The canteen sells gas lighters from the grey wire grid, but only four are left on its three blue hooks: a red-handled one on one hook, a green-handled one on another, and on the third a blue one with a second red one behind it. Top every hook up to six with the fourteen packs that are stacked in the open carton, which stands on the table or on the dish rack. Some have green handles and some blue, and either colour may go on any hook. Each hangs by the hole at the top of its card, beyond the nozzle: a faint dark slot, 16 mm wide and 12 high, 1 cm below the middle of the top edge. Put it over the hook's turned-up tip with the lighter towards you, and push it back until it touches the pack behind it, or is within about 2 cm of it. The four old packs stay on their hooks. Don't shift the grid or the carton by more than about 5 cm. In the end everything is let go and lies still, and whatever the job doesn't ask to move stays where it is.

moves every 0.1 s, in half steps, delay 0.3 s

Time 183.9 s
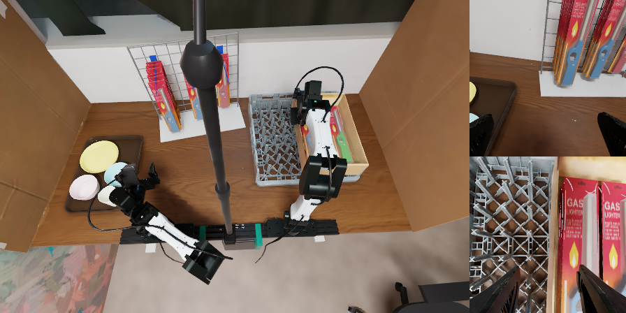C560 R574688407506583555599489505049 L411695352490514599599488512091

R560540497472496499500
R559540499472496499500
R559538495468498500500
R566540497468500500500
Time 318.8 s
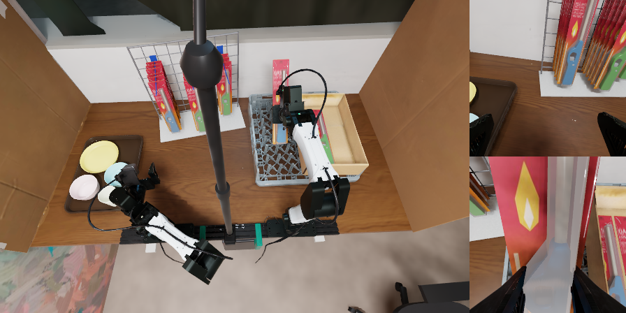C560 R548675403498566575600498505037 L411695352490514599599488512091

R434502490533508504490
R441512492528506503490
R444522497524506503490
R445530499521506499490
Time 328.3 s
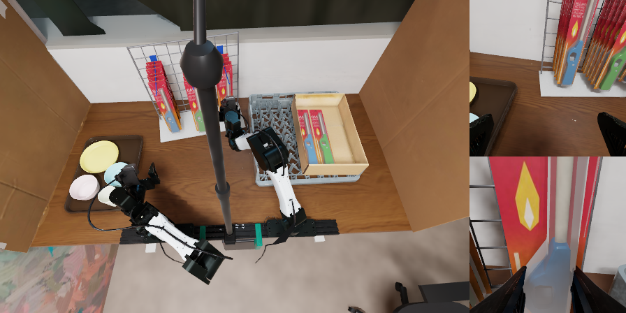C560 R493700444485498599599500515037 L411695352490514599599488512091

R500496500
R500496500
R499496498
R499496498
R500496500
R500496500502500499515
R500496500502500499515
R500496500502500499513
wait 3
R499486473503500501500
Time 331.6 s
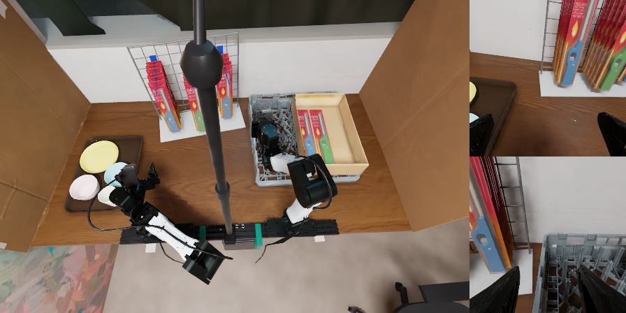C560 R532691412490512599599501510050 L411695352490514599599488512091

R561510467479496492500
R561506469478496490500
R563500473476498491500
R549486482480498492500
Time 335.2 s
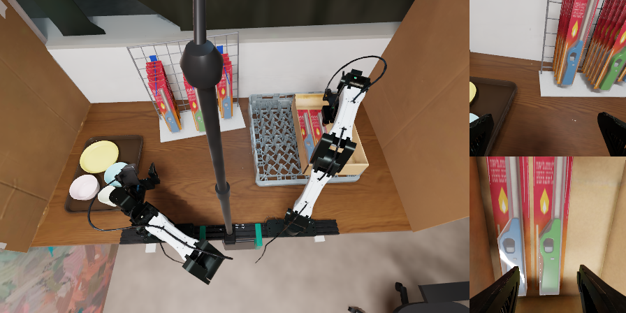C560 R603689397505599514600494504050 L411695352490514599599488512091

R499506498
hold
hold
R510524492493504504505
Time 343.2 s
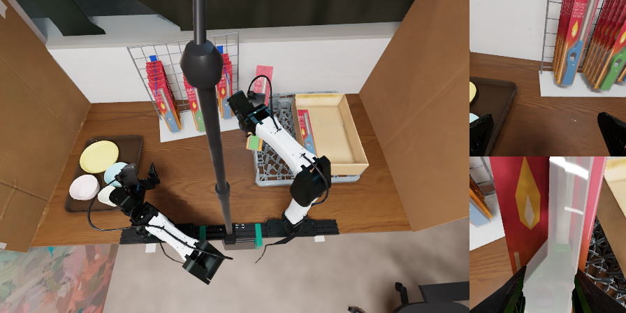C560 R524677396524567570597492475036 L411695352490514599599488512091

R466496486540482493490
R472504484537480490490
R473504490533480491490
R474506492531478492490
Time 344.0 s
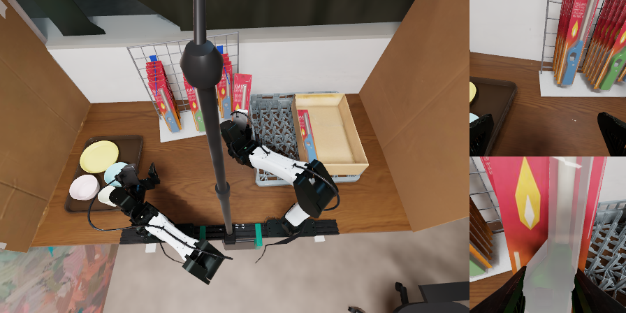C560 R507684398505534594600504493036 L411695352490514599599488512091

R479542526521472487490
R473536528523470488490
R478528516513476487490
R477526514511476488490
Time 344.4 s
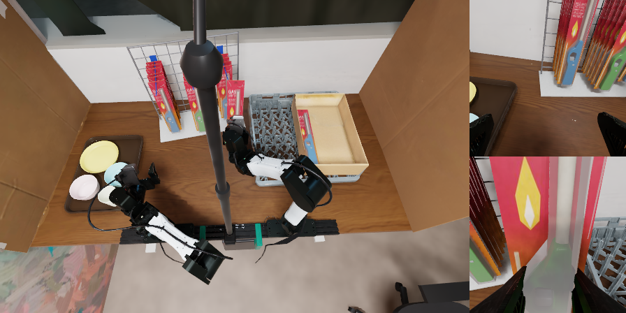C560 R502689401495518598600504505036 L411695352490514599599488512091

R478508518516478497490
R482510521516480499490
R485516513511484496490
R493508511509488497490
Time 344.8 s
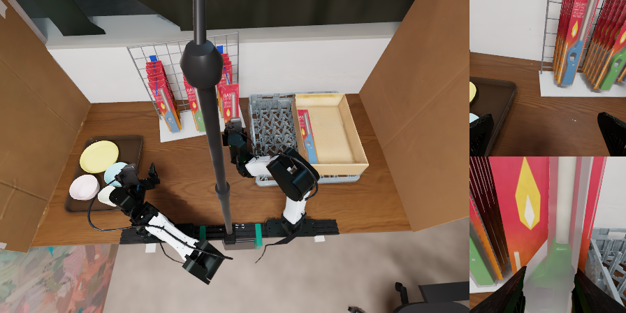C560 R499694405485508598599501515036 L411695352490514599599488512091

R499502511508494499490
R504498511506496500490
R504496513507498502490
R505490515509498503490
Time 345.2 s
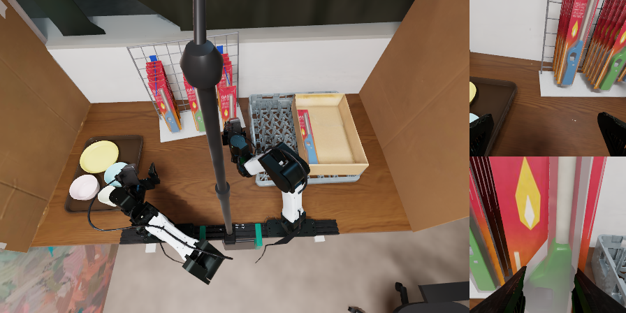C560 R497697409478503598598500522036 L411695352490514599599488512091

R505488515510500505490
R502482512509498503490
R499476509508498504490
R497470505508498504490
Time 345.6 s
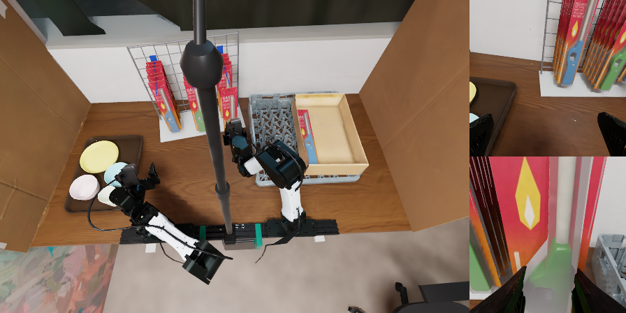C560 R498700411478501598598500522036 L411695352490514599599488512091

R497468505508498504490
R497468505508498504490
R497468505508498504490
R497468505508500504490
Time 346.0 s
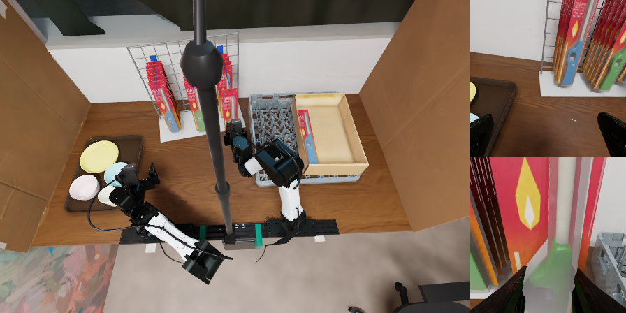C560 R498702411478501598598499522036 L411695352490514599599488512091

R497470503508500504490
R499474503506500504490
R500482500
R500484500
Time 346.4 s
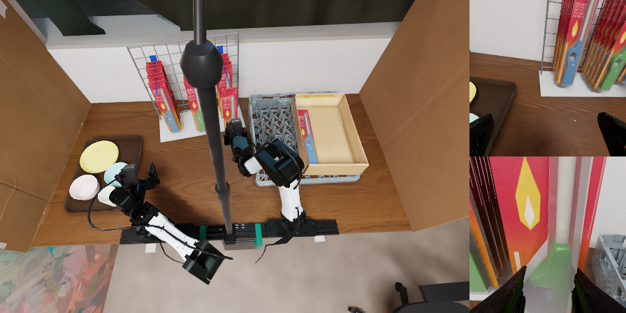C560 R498701412478500597597499522036 L411695352490514599599488512091

R502486499
R502490499
R500496500
hold
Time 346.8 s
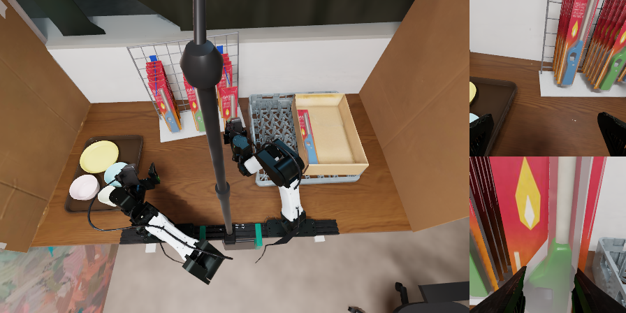C560 R498699412478499597597500522036 L411695352490514599599488512091

hold
R499502509
R499500517
R499504522
R497514518
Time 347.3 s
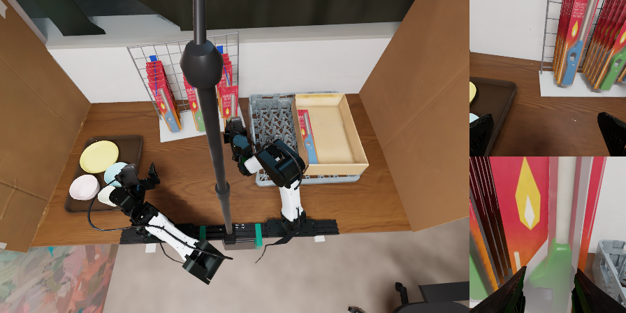C560 R498698412478498597597500522036 L411695352490514599599488512091

R497524516
R497530518494500496490
R498534520494500494490
R497540518492500494490
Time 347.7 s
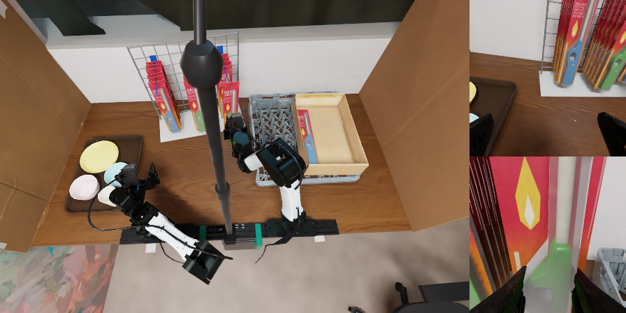C560 R498694415478494597598502522036 L411695352490514599599488512091

R496544512491500492490
R496542506492500494490
R495542504492498494490
R495540504492498494490
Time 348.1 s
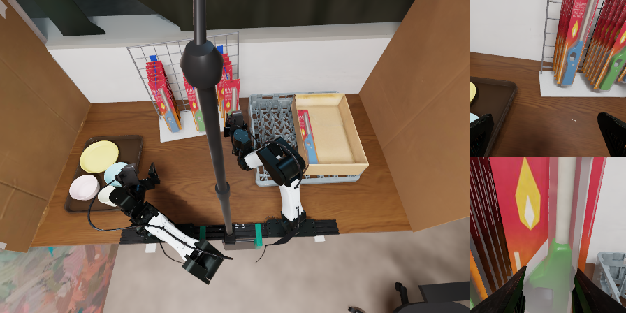C560 R499693417479493598598502521036 L411695352490514599599488512091

R495540504492500494490
R499534503494500494490
R500518500
R500506500
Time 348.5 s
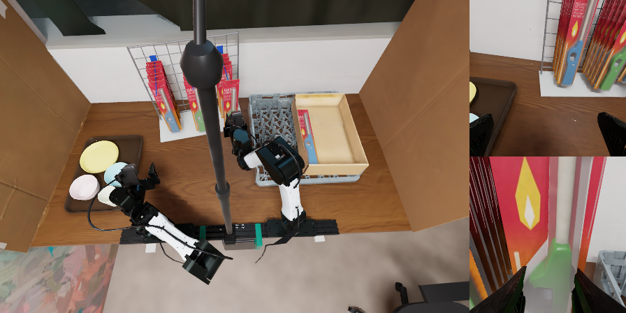C560 R498695418478495597598502522036 L411695352490514599599488512091

hold
hold
R498502507
R496502514
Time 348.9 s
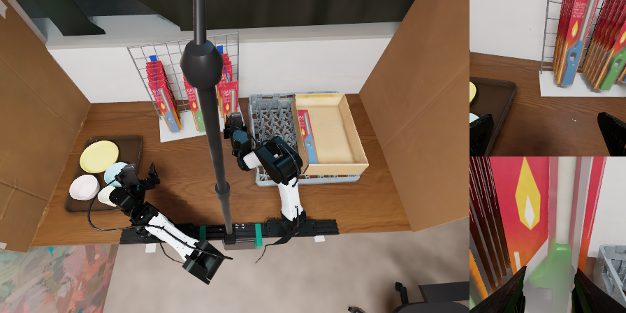C560 R498698418478497598598500522036 L411695352490514599599488512091

R494502521
R495502523
R494502521
R494504521
R495504523
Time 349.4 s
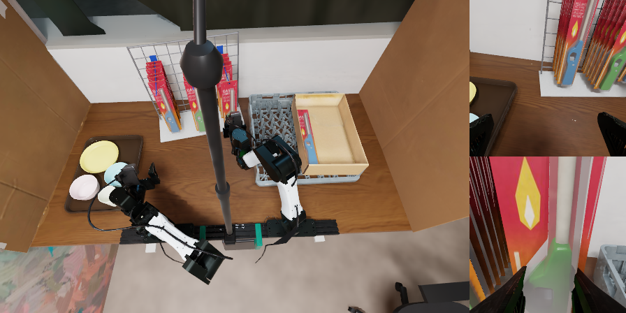C560 R497698420478498598598500522036 L411695352490514599599488512091

R494502525
R492500532
R489498537501498502490
R489496542
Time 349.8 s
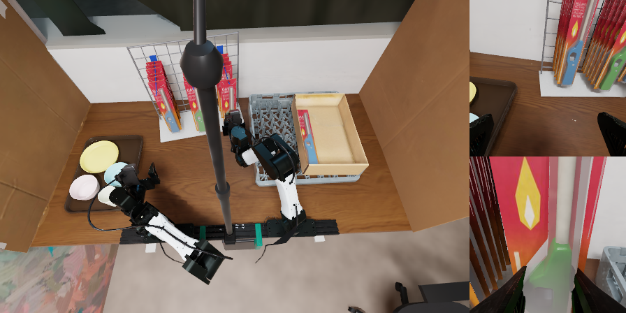C560 R497700424479498598598500521036 L411695352490514599599488512091

R490498541
R491498537
R490498528
R492498521
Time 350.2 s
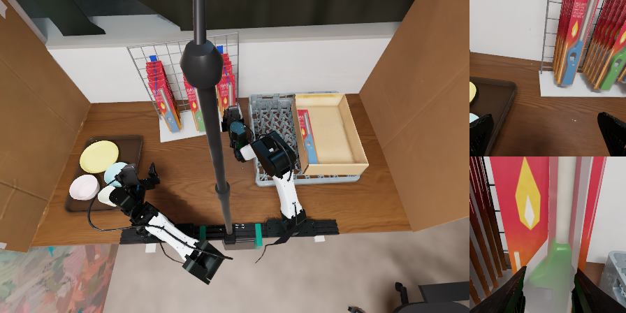C560 R495700430478498598598500522036 L411695352490514599599488512091

R494498519
R496498520
R498500520
R497500518
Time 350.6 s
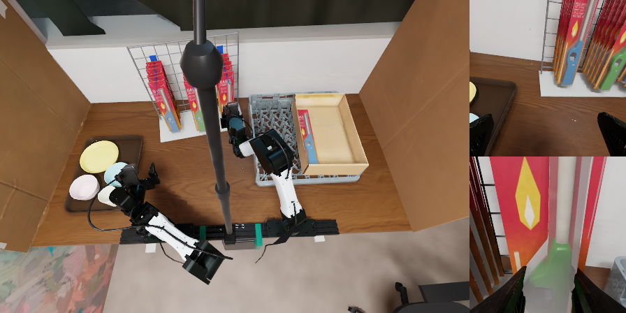C560 R494700435478498598598500522036 L411695352490514599599488512091

R497498511
R497494505
R499492503
R499492503
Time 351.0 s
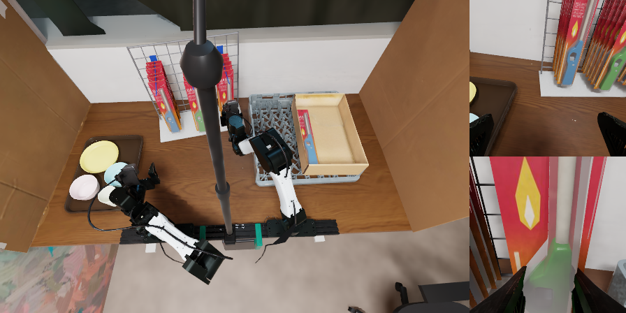C560 R494700438478498598598500522036 L411695352490514599599488512091

R499490503
R499490503
R499492503
R501492502
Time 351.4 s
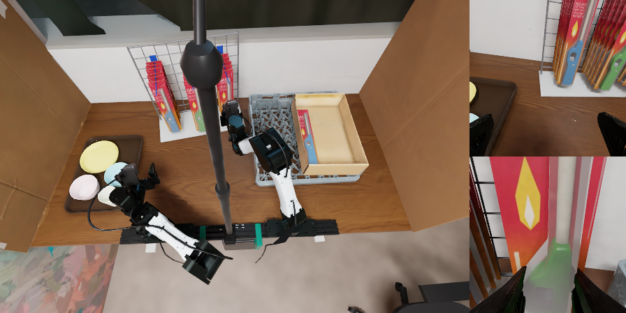C560 R494701438478498598598499522036 L411695352490514599599488512091

R500494500
R500494500
R500494500
R500494500
R500496500
hold
R500496500
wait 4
R500496500500502500515
R500496500500502500515
R500498500500502500513
hold
R501504497
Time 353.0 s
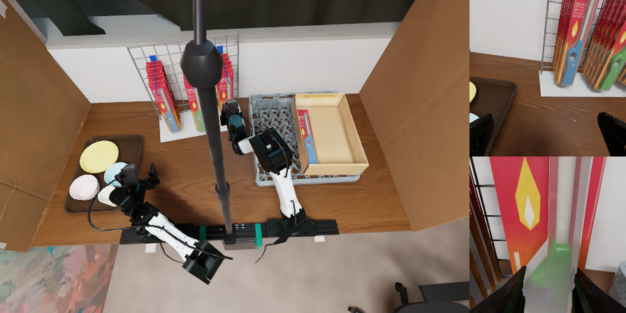C560 R493700438478498597597500522043 L411695352490514599599488512091

R501504497
R501488470503500501500
R503474444506500504500
R507466432506502506500
R523476429497502505500
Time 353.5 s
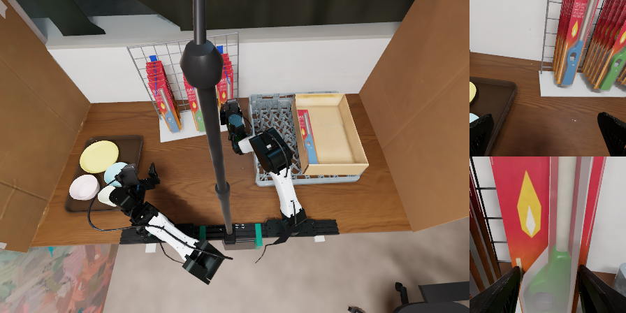C560 R493699439478497597598500522049 L411695352490514599599488512091

R547496432487504504500
R566510438482504502500
R574510444473502502500
R580510448466498501500
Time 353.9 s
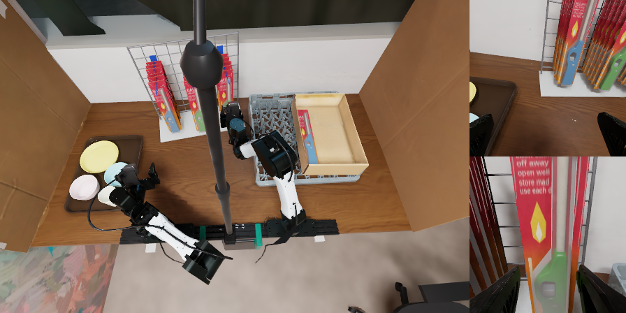C560 R495694430478495597597503522049 L411695352490514599599488512091

R563502462475498502500
R558480470478496505500
R559484474473494501500
R575482473468496500500
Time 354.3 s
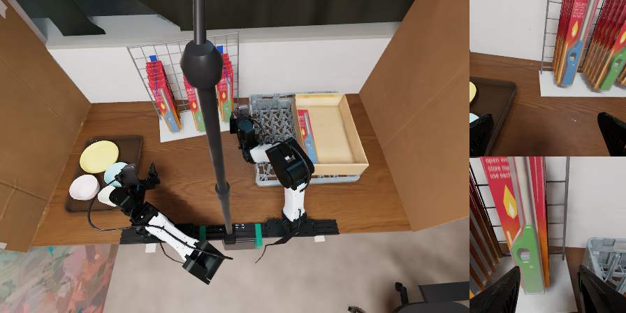C560 R507694421481511598598505519049 L411695352490514599599488512091

R578476474469496502500
R545478483482494504500
R539470489484494503500
R550478486476494497500
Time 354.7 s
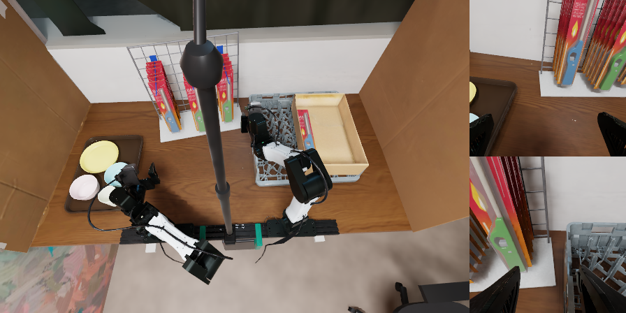C560 R520693417483530594599506516049 L411695352490514599599488512091

R545476489482494497500
R548464492487494498500
R553472487479494494500
R549478488481494494500
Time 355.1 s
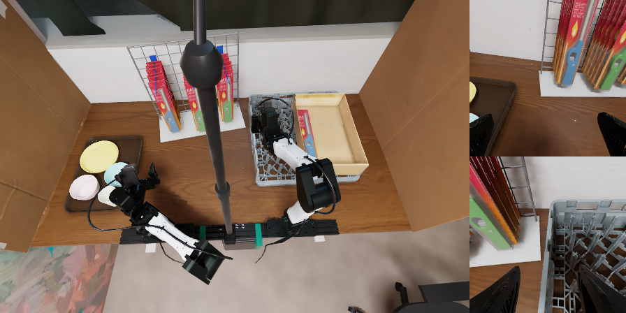C560 R531693413484546587599507514049 L411695352490514599599488512091

R553478493481494494500
R558490491473494494500
R545494496482494496500
R545502502479492494500
